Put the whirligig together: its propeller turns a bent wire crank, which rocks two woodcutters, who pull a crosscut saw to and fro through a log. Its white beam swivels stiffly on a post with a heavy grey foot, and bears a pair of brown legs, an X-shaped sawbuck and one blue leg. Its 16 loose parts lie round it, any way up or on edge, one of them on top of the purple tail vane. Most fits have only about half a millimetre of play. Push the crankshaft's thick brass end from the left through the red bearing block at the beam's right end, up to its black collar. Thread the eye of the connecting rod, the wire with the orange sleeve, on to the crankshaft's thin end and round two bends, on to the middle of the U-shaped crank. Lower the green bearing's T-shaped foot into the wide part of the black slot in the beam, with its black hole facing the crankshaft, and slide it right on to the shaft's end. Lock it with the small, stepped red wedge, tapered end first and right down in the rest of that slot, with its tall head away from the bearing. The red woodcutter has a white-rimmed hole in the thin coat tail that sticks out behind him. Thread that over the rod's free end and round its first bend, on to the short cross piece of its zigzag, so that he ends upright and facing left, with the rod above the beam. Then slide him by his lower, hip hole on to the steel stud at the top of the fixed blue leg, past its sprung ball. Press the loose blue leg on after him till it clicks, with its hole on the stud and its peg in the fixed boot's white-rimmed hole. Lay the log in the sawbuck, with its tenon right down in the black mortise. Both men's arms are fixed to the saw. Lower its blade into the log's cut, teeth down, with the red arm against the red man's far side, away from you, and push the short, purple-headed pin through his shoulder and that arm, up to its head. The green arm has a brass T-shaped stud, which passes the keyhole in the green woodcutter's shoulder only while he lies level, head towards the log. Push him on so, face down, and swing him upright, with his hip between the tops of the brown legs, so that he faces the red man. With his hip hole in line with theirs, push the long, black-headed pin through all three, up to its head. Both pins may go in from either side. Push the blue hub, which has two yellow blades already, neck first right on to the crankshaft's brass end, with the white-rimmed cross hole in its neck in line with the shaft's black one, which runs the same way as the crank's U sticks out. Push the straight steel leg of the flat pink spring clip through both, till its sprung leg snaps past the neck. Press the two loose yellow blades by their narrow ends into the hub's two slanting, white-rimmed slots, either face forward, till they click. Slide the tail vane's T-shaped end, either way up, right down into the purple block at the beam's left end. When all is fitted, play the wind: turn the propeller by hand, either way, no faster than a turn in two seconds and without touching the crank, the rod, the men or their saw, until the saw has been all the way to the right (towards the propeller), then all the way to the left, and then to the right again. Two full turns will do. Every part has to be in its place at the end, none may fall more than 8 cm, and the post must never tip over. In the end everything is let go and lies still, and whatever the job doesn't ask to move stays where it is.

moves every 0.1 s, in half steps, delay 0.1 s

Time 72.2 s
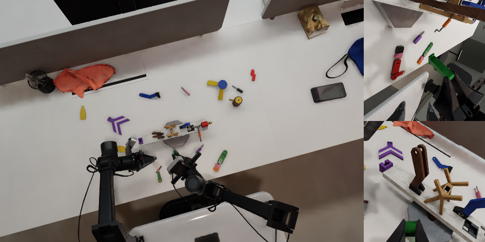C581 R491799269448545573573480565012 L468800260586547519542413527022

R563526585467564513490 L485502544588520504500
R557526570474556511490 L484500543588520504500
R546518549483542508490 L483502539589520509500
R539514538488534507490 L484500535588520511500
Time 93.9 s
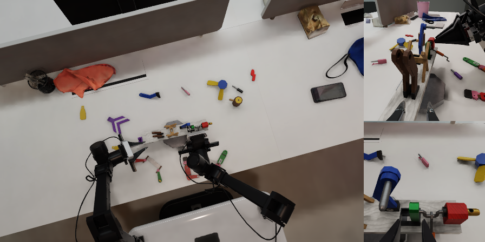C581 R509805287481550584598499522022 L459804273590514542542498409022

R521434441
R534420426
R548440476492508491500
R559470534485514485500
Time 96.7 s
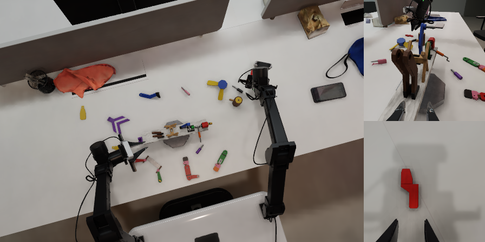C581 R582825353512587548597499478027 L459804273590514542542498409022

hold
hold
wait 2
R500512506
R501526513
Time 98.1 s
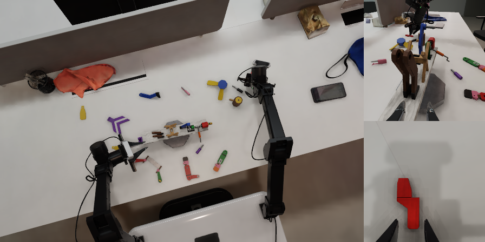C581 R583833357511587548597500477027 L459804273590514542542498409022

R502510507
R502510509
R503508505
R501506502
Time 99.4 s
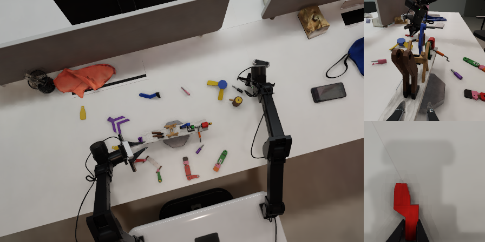C581 R583836358511587548597500477012 L459804273590514542542498409022

R500500500500500500488
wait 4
R500482500
R501464498
R501456498
R501456496
R501468498
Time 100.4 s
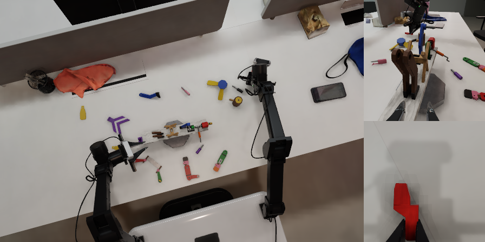C581 R583830359511587548597500477012 L459804273590514542542498409022

R499482498
R499490498
R501490498
R501492498
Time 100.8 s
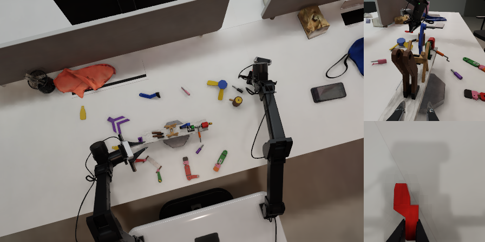C581 R583829358511587548597500477012 L459804273590514542542498409022

R500492500
R500492500
R500494500
R500494500
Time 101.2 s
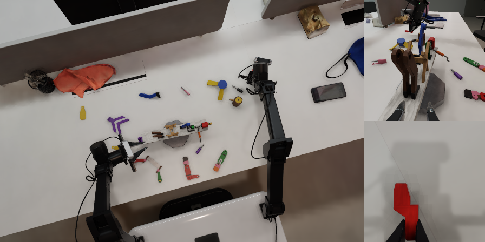C581 R583828358511587548597500477012 L459804273590514542542498409022

hold
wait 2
R496476491 L511510491498494506500
R491452479 L520518483497488510500
R488414461 L524518480497482512500
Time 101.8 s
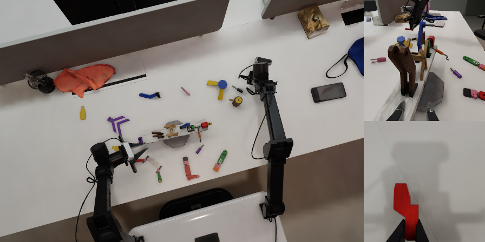C581 R583824357511587548597500477012 L460806271588517544545497411022

R482392447 L524512480499478510500
R479384429499498498490 L519506478500474506500
R479386419 L517500478503472503500
R455420425495478482490 L513490475505470497500
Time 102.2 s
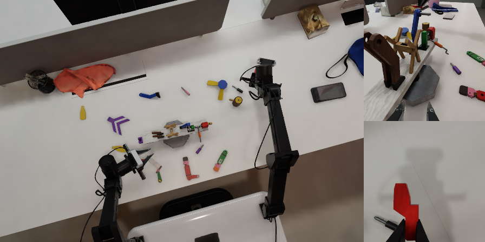C581 R579801345510586550598500479012 L465809265581521555557498418022

R427452433495456467490 L513484470508470494500
R404484443494436457490 L508478473509472492500
R402494451495428453490 L504476478509476492500
R413494456499428452490 L498482491505484495500
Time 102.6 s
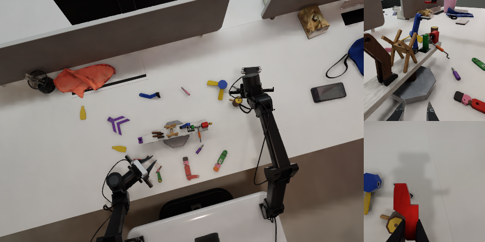C581 R563794333511585551597479514012 L468807258572516567568498427022

R415492455502428451490 L496490501505492497500
R416490451502430451490 L496496505
R417490449504430449490 L497498503
R422492444504430449490
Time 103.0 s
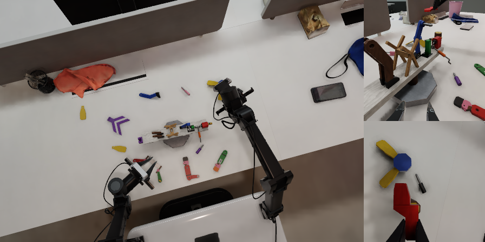C581 R546792323511582556570453554012 L468805258571514569570498429022

R425490441504430449490
R430490438507430448490
R433492435507430446490
R438492432509432446490
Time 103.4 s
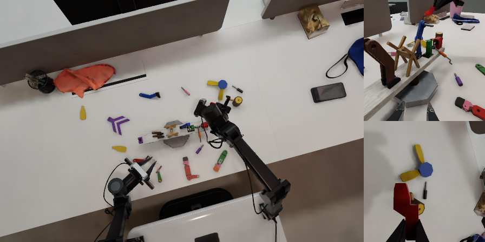C581 R532790310508578563522437575012 L468805258570514570571499429022

R441492431509432446490
R446490428512434445490
R450492427512434445490
R455492425514434444490
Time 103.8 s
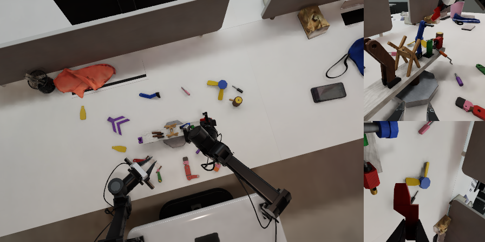C581 R522788295503572569468435569012 L468805258570514570571499429022

R459494424516436444490
R464492423518436443490
R466492424519438441490
R473494421521438441490
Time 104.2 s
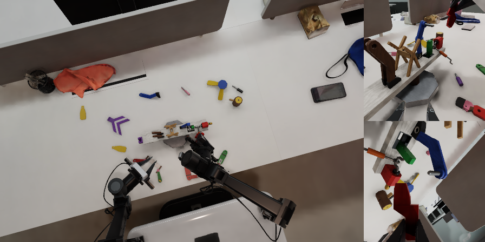C581 R514786279496565575424449540012 L468805258570514570571499429022

R477496421523438442490
R483494422525440441490
R485494423527442441490
R479512450526448445490
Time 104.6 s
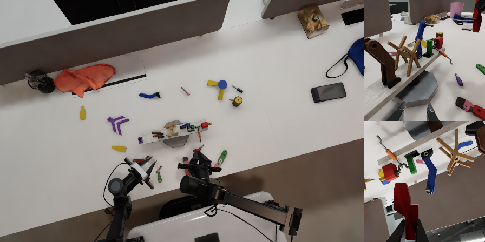C581 R511785263486558580403476500012 L468805258570514570571499429022

R473528480524456451490
R466552544515474469490
R461568593509490484490
R468568605504496495490
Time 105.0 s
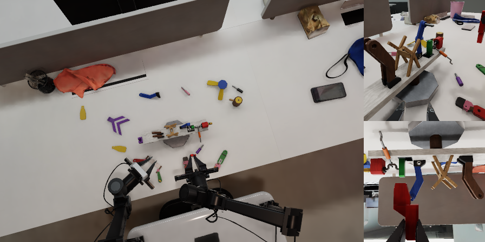C581 R506793269482554582402498481012 L468805258570514570571499429022

R476558591
R482540563
R490532549504498499490
R494528536
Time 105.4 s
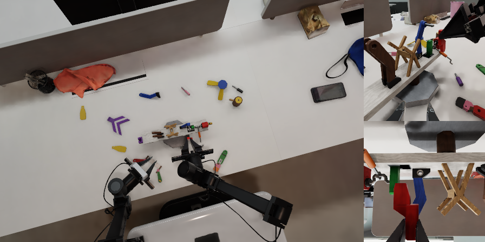C581 R503801282481553582402498479012 L468805258570514570571499429022

R496526536
R496526534
R494524534
R491522533
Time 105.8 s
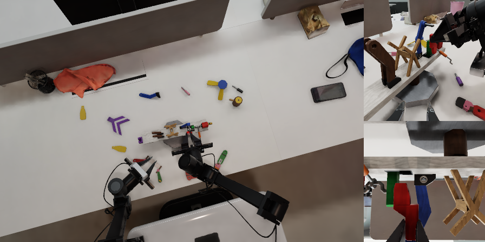C581 R503805289482553583402499479012 L468805258570514570571499429022

R491520533
R494514521
R495508509
R495506503
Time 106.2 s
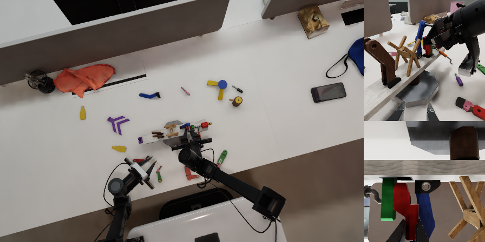C581 R503806293481553583402498479012 L468805258570514570571499429022

R496506501
R496506501
R498506501
hold
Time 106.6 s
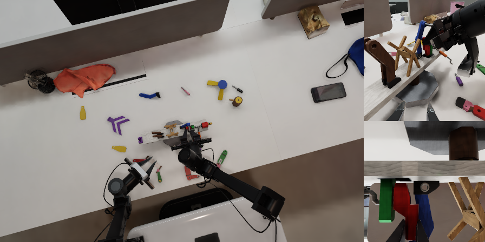C581 R502807293481553583402499479012 L468805258570514570571499429022

hold
hold
hold
R500502500502500501490
R500504500
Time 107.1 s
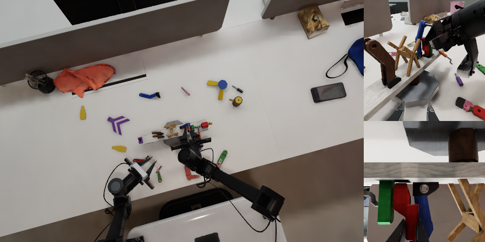C581 R502807293481553583402498479012 L468805258570514570571499429022

R501506498502500499490
R502510499502500499490
R504508499
R504508501504500501490
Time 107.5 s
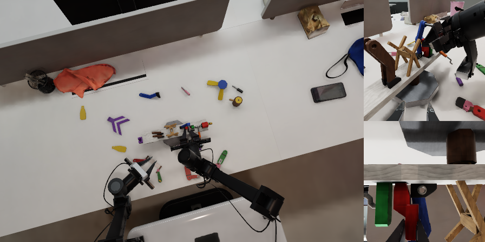C581 R502808293480552583402498478012 L468805258570514570571499429022

R504506501
R504506501
R504508501502500499490
R504510501
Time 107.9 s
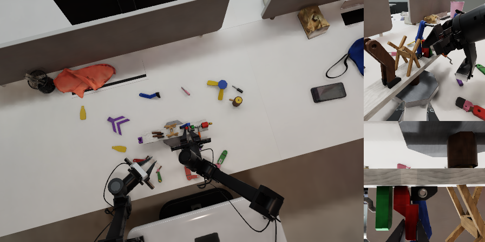C581 R502809293480550584403498478012 L468805258570514570571499429022

R504508501
R502504501
hold
R502504499
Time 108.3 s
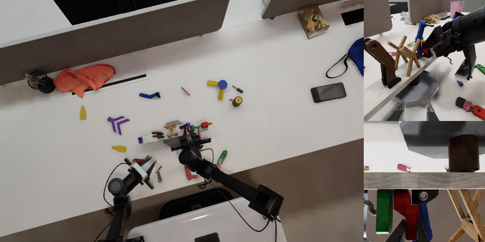C581 R502809293480549585403499478012 L468805258570514570571499429022

hold
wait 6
R500502500
hold
hold
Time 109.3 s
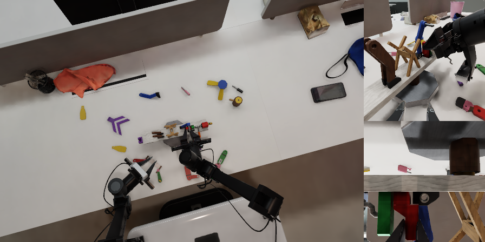C581 R502810293480550585403499478012 L468805258570514570571499429022

R500502500
hold
R500504500
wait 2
R500504500
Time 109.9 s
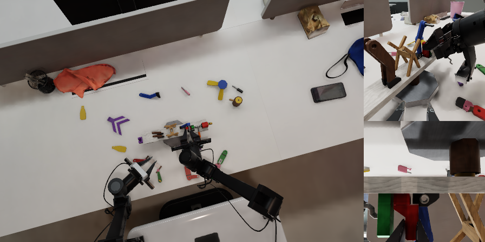C581 R502810293480549585402499478012 L468805258570514570571499429022

R500504500
R500504500502500501490
hold
R498502499
hold
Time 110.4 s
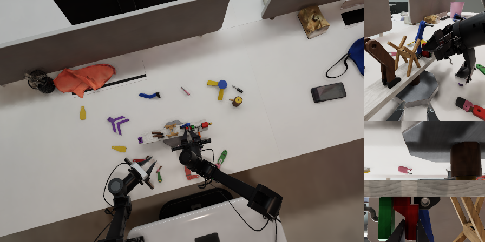C581 R502811293480549585402499478012 L468805258570514570571499429022

R498502499
hold
hold
hold
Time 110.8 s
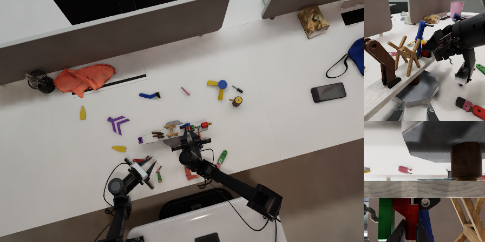C581 R502811293481549585402499478012 L468805258570514570571499429022

hold
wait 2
R501504498
R501504498
R501506498
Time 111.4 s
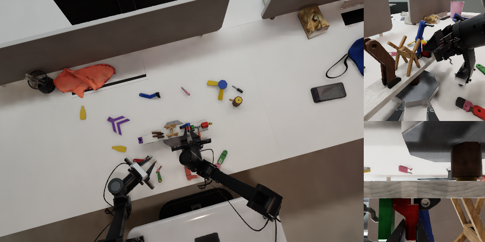C581 R503811293481548585402499478012 L468805258570514570571499429022

R501506498
R500508500
R500508500
R500508500
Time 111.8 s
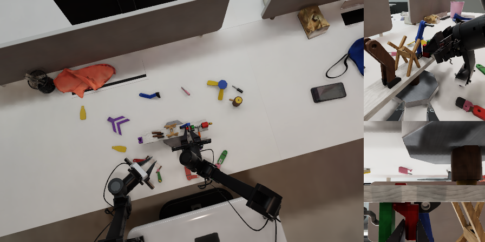C581 R503812293481548585402499478012 L468805258570514570571499429022

R500506500
R500508500
R500508500
R500506500
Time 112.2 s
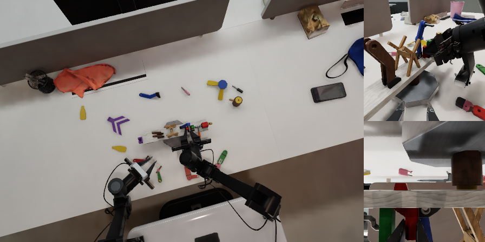C581 R503813293481548586402499478012 L468805258570514570571499429022

hold
hold
R501504498
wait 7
R500502500500500500514
hold
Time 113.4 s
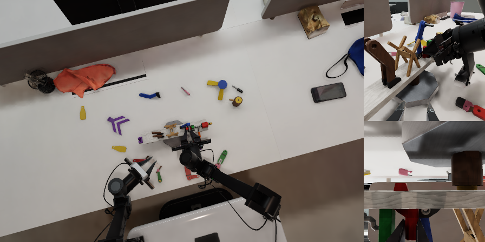C581 R503813293480548586402499478014 L468805258570514570571499429022

hold
R503492503504504501492
R503490505504504501491
R503492505504502501494
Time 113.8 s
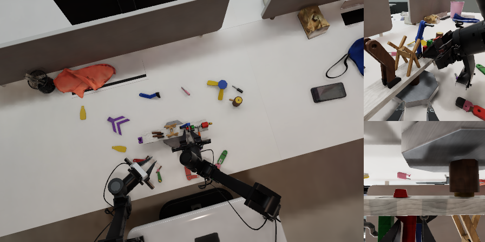C581 R503815292480549585403499477017 L468805258570514570571499429022

R499492502
R499494502
R502496501
R503490490
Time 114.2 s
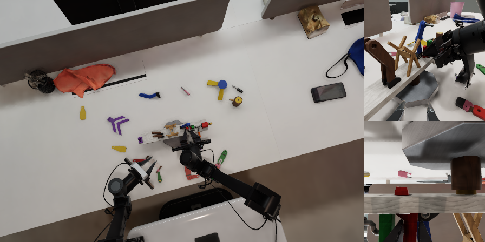C581 R503814293480548585402499478016 L468805258570514570571499429022

R506488481
R504488480
R505494483
R507494483
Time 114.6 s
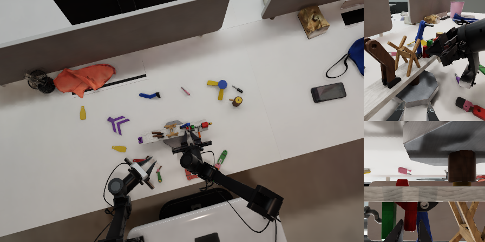C581 R503812290480548586403499477016 L468805258570514570571499429022

R505494483
R504494485
R504496485
R506496485
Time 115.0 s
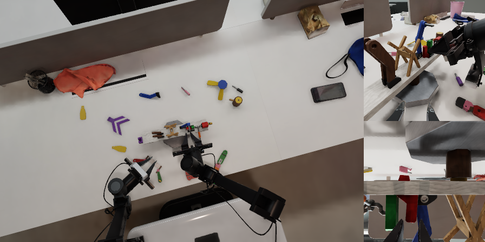C581 R504810287480548586403499477016 L468805258570514570571499429022

R503498488
R504500495
R503502497
hold
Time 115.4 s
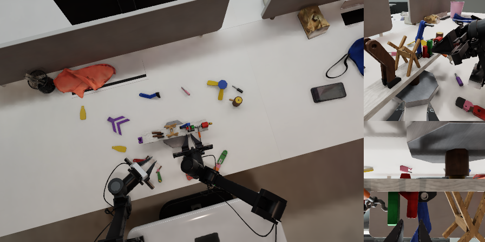C581 R504810286480548586403499477016 L468805258570514570571499429022

hold
hold
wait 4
R511496497493506517500 L501494502486498498500
R523490492489510532500 L501486504473498494500
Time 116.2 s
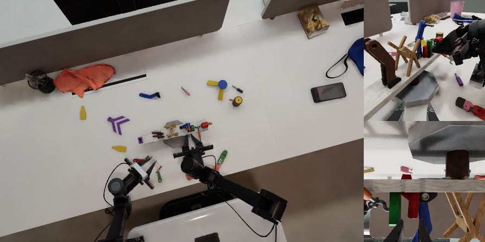C581 R505810286480548585402497479016 L468805258570515570571497430022

R535484485480514555500 L499480502463496491505
R541484481474518569500 L502484494459496490505
R542484477469520579500 L507484483457494490505
R539486472468520582500 L509484477455494489500
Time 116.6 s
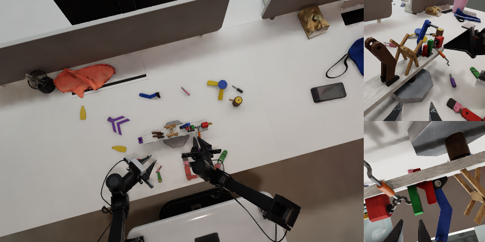C581 R514807282471551581409459493016 L468800258569527567572479434027

R536488477464520581500 L517488478449494490500
R531488486464520581500 L524496482441494489500
R525486499462518581500 L541518489429490492505
R523484509460518580500 L554534495420488496505
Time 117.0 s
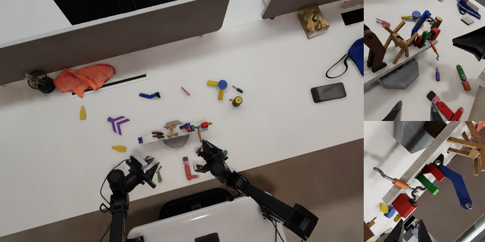C581 R523806279458550576439423517016 L473798256569544558573455448030

R520478510460516580500 L559548490416486503505
R521474508460514580500 L559548482416484509500
R522472504458512580500 L556546470422484517500
R523468500458510582500 L553542461427484523500
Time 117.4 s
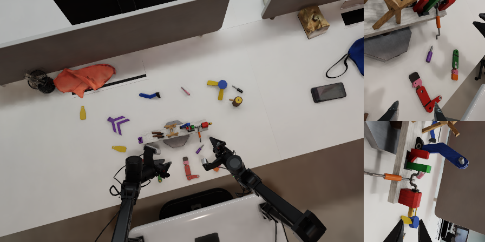C581 R529802281445544571484411543016 L485805254562571534578441480035

R525464493456506581500 L546536449430484532500
R526462489457504579500 L542532441433484539500
R528460483455500579500 L540538449436484548500
R531460478453498578500 L539546459437484555500
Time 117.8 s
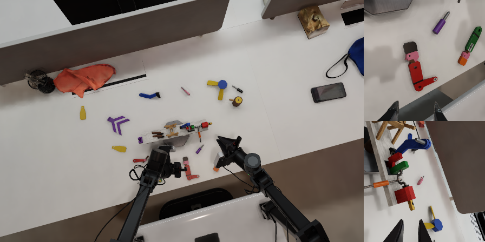C581 R536797280431532565528429564016 L496811247541591505591458507035

R532458468451494576500 L536558477447486555500
R534458460449490575500 L532566488455488554500
R535462452447486568500 L521554491469492541500
R534466447448482564500 L510538488479496531500
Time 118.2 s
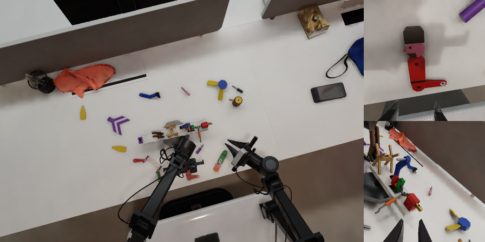C581 R544790274420516558552470580016 L505824247513597481598491519035

R522476452457482548500 L497512489486496519500
R513484460467484534500 L492502491493498510500
R505490476482490518500 L490496491496498505500
R499496487493494509500 L492496491
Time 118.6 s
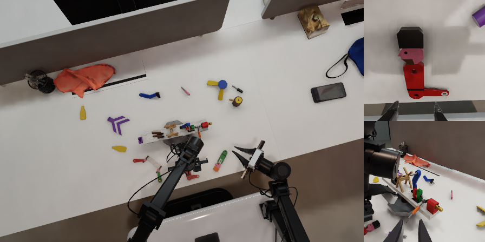C581 R548787268414507550550500587016 L505826246507597477598498521035

R499496496 L494496492
R499496498 L493494494
R499496498 L495494495
R497498497 L497494497
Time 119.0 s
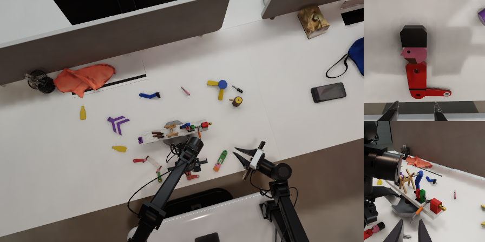C581 R548786267413507549550501587016 L504826245506597476598500521035

L499496498
hold
hold
hold
